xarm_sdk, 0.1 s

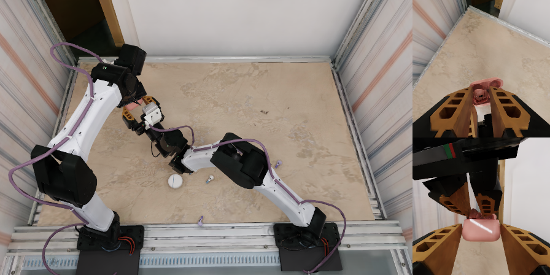R 370 231 207, 72 59 35, 64 -77 -1, 60. L 382 255 235, 48 26 -84, 49 -87 1, 22. Camera -177 17 950, 49 -1 -87, -2 -100 1
right.set_servo_cartesian([370.3, 231.0, 207.1, -1.0, -69.5, -139.5])
right.set_gripper_position(550)
left.set_servo_cartesian([381.7, 255.5, 235.0, 179.5, -33.0, 29.9])
left.set_gripper_position(204)

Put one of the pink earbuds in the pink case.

right.set_servo_cartesian([369.9, 231.7, 208.3, -0.7, -69.6, -139.4])
right.set_gripper_position(168)
left.set_servo_cartesian([380.6, 257.5, 234.8, 179.6, -33.0, 29.0])
left.set_gripper_position(161)
